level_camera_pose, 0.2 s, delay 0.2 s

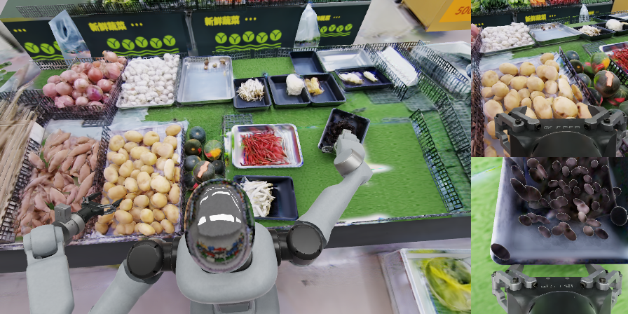R 567 1258 787, 13 93 33, 93 0 -36, 102. L -527 952 405, 23 58 78, 96 -1 -28, 102. Camera 1237, -1 85 53, 100 1 0
R642814447513593533593500464102 L368738351523558578596499472102

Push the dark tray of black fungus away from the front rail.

R643813450513593534593501463102
